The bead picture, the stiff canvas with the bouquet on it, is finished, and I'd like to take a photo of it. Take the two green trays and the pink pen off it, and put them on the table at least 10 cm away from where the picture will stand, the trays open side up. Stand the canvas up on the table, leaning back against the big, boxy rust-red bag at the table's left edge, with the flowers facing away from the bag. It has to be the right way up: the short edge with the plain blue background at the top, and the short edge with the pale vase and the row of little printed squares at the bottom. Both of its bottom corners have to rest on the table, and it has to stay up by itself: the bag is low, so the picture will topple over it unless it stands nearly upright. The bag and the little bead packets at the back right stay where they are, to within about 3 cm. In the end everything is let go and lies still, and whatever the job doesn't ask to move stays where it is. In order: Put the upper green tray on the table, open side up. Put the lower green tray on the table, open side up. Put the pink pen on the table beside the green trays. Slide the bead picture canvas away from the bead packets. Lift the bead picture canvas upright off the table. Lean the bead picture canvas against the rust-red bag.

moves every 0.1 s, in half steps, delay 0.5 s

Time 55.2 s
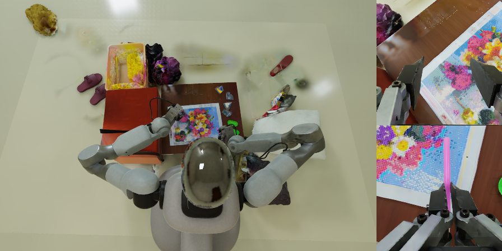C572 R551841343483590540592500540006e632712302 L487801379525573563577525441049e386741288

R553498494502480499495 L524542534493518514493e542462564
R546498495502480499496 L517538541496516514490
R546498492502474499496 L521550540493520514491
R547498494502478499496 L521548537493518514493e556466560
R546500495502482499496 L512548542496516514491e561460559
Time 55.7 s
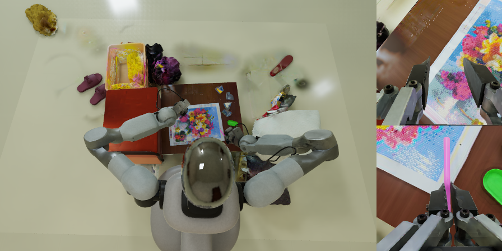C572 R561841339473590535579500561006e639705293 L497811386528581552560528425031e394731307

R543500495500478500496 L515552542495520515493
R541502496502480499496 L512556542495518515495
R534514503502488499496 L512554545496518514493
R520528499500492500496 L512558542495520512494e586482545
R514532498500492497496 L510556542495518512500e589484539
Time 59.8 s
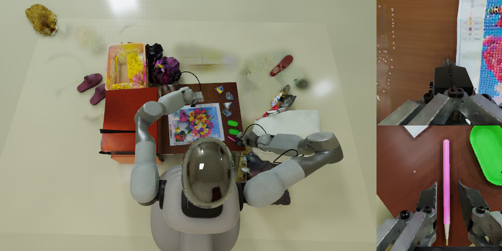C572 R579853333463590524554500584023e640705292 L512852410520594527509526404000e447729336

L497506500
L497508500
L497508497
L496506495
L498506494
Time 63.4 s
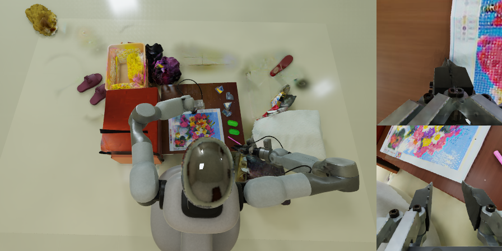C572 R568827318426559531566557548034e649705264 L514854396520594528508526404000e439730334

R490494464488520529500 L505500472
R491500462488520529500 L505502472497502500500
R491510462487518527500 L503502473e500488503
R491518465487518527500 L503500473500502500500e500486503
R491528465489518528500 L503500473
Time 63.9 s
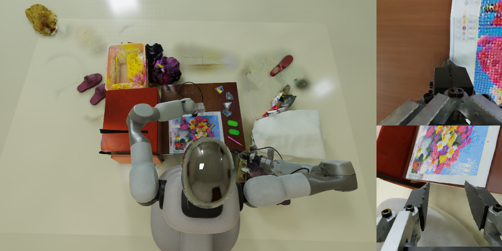C572 R565822312419542541555578529041e648709266 L515854391521594527506526404000e437729334

R491538462489518528500 L505500472497504500500
R494548463487518527500 L502500475
R494552466487518527500 L502500475
R495554467488518526500e473594468 L502500475
R494550468490518525500e474586454 L503500473500502500500e502484506
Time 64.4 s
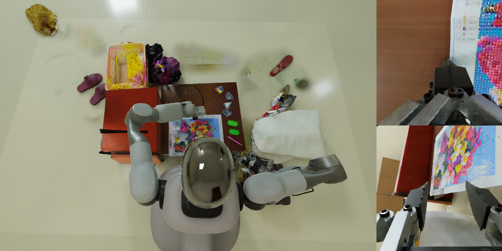C572 R563822306419524554536593512041e645722272 L517854385521594527504526404000e435728334

R503534479493512516500 L501502480e508480506
R501516489498502504500 L501500480
R507506499e508498472 L502500477
R504502499e511494467 L503494485
R510502499 L499490498
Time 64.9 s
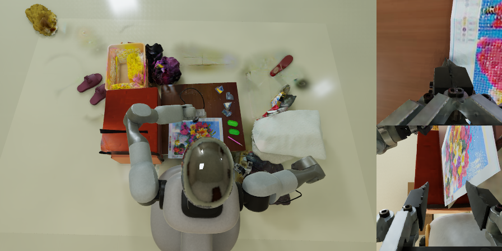C572 R562833300425510566511599497041e639741272 L517854380522594526504526403000e434727334

R506502498 L497484505e507474508
R505502496 L497480508e508468509
R505502496e506496471 L499478508
R505502496e508496467 L501482504
R509502498 L501482504
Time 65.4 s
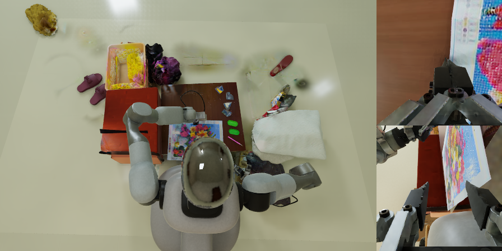C572 R562834299426509567509600497041e638746266 L518853377522594525502525403000e435724335

R506502498 L497482505
R505502496 L500484506
R505502496 L500492503e507482505
R505502496e503498485 L501494502e510484505
R505502496e503498485 L500496503
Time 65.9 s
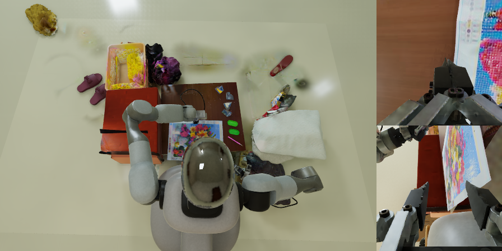C572 R562834299426509567509600497041e639746262 L518850378522594525502525403000e436720336

R506502498 L500496503
R503502497
R505502496 L501496502
hold
hold
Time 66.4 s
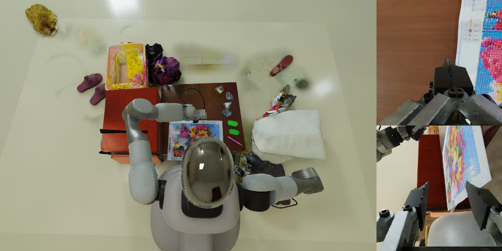C572 R562834299426509566509600497041e639746261 L517848378521594525502525403000e436717337

hold
hold
R499516496 L492472497497502490500
R498532494 L482444492493502480500
R495542494 L472430495495500478500
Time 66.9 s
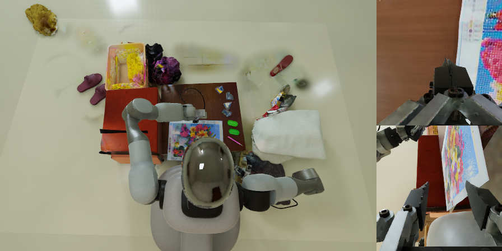C572 R562835299426509566509599496041e639747260 L517848378522594525502526403000e434716336

R496528498 L488456492497500484500
R496524501e490520479 L491456487497500484514
R494526502e486524475 L484442482493500480505
R493534501 L474430488493500477500
R494522500 L486456493497500484500
R492512507 L481462487497500487505
R488512513 L478450477494502481506
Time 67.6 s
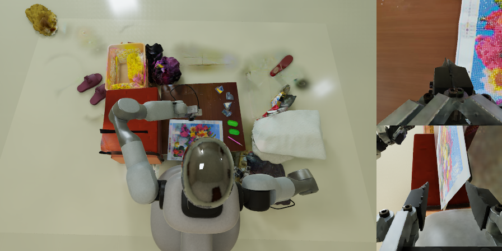C572 R562842297425509566509600497041e636752260 L513835376537590521506520402001e421709332

R482514516e490514485 L463440482493500477506
R479508521e494510484 L461446476493500477509e428498441
R481504521 L455450472495498478508e430502437
R477500522 L457452468493498477506
R471498522500500503493 L454456465495500478512
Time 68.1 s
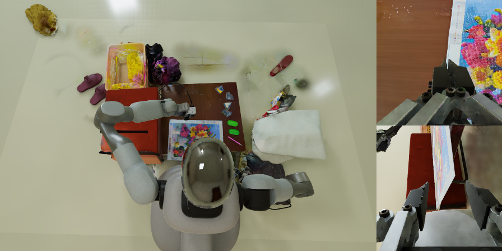C572 R560847298426510566510599496041e634756257 L507821373552584517509514401004e407705323

R473496523500500503493 L450458469495500478510
R474496522501500502494 L449462465495500478507
R482496516e498504491 L466478479497500487500
R480498517501500502495e497506490 L468476478495500488511
R479500518 L460462471496500483510
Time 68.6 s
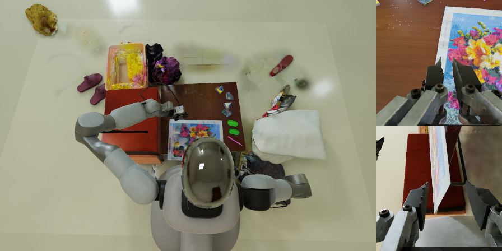C572 R556849302426510566510599496040e632758256 L496808366568572513512507401014e391704309

R473498521 L444460472496498480508
R480496514 L467478481495498488500
R489496509501500502469 L466478482495498488510e482512460
R494498502500500500469 L457466471494500481510e477514449
R494498502500500500480 L443466470495498478507
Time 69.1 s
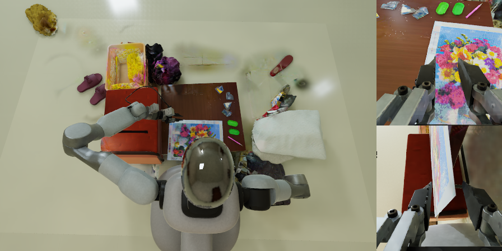C572 R552849306426510566510599496032e631759256 L485799359579560510512501401029e382704296

R495500504 L463480482497498487500
Re500502487 L464478483495498488511
Re501502486 L457466471494500481510
L447468472494498481508
R502504499 L463482482497500490500
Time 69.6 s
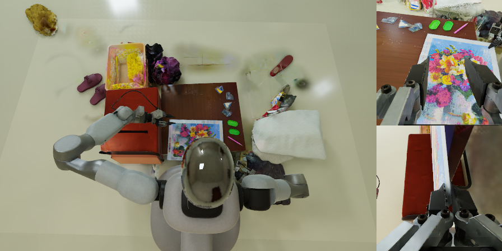C572 R549848308426509566509600497006e631760256 L475790352588547508512494401040e375705283

R502504499 L470484484498500491511
R502504499 L472482482497500490510
R502504499 L471486485497498490507
R502504499 L477488488496498493500
R502504499 L481494490498500494500
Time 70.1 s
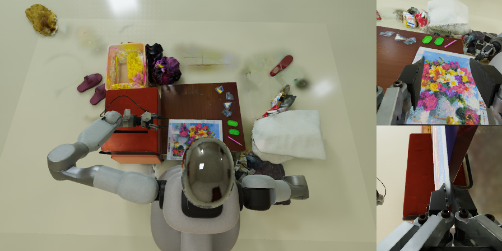C572 R549848309426508566509600497005e631760255 L465783346593536507512489401050e373706274

R502504499 L485494492
R500504500 L487496490497500497500
Re500502487 L487494490497500497500
Re498502486 L486496493499500496500
L486496493499500496500
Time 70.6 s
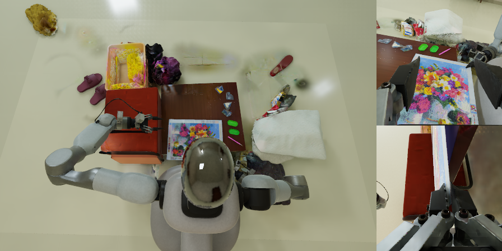C572 R549848309426509566509600497005e631759254 L460778343596527507511486402060e372706271

L490500495
L495502497
L497502497
L499502498
hold
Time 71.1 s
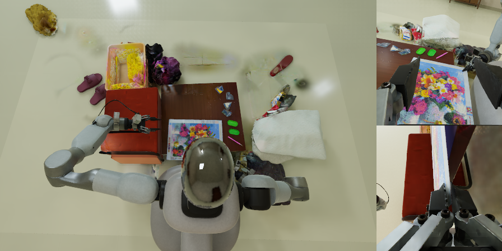C572 R549848308426509566509600497006e631759253 L457776341597524506510485402060e371706269

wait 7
R501476504503500500496
R501454507507500502496
R502436514510498502496
R500428521511496501497
R505422533514492498500
R508418540517488496500
R514408556522480492500
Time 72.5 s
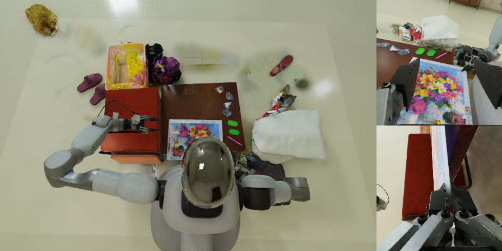C572 R550845308426509566510599498005e633757253 L457776341597524506510485402060e371706269

R516404565522476489500
R524400574525476486499
R523400573525474486499
R520400570525472486499
R518400567525472486499
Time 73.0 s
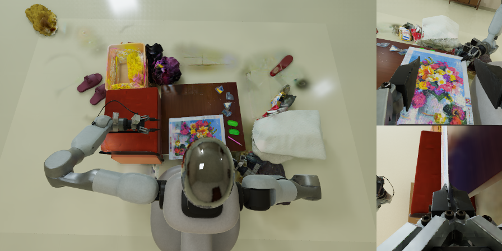C572 R553831315420507560516598509002e640745255 L457776341597524506510485402060e371706269

R514402559525472486499
R510404555524472485499
R504406547522472486499
R500408543524472488499
R493410532524472488499
